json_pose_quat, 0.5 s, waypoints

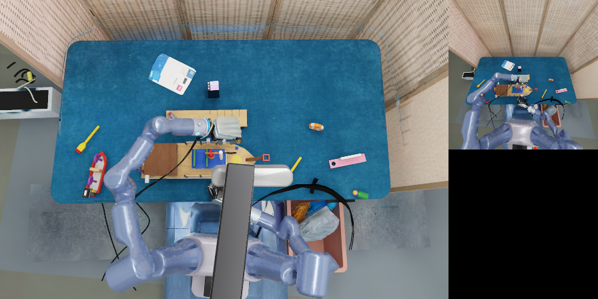R 269 20 46, 86 8 -50, -9 100 0, 45, tips -35 77 133, -33 143 133, -28 83 92, -42 84 79, -72 98 93. L 409 16 161, -43 4 -90, 17 -98 -12, 28, tips 17 82 123, 14 132 126, 15 85 84, 29 85 71, 58 99 87. Camera 167 9 1422, 17 1 -99, 6 -100 0
{"right": {"position": [0.269, 0.020, 0.046], "rotation": [0.500, -0.037, 0.865, 0.024], "gripper": 0.045, "thumb": [-0.035, 0.077, 0.133], "index": [-0.033, 0.143, 0.133], "middle": [-0.028, 0.083, 0.092], "ring": [-0.042, 0.084, 0.079], "little": [-0.072, 0.098, 0.093]}, "left": {"position": [0.409, 0.016, 0.161], "rotation": [0.040, -0.971, -0.096, 0.215], "gripper": 0.028, "thumb": [0.017, 0.082, 0.123], "index": [0.014, 0.132, 0.126], "middle": [0.015, 0.085, 0.084], "ring": [0.029, 0.085, 0.071], "little": [0.058, 0.099, 0.087]}}

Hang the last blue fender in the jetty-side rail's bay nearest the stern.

{"right": {"position": [0.273, 0.021, 0.027], "rotation": [0.498, -0.036, 0.866, 0.026], "gripper": 0.044, "thumb": [-0.035, 0.078, 0.133], "little": [-0.072, 0.097, 0.093]}, "left": {"gripper": 0.032, "thumb": [0.016, 0.082, 0.123]}}
